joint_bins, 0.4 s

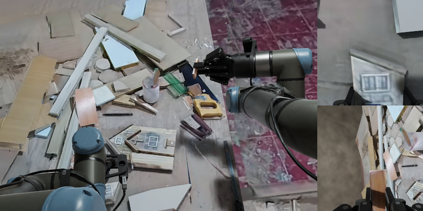R joints -87 -118 -102 -7 156 45, 641 -128 273, 25 92 -31, -9 -30 -95, 21. L joints -84 -90 -144 -35 91 89, 345 178 12, 0 0 -100, -99 -13 0, 64. Camera -113 3 990, 64 -1 -77, -1 -100 0

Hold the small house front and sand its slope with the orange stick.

128 128 128 128 128 128 0 128 143 134 108 128 128 70
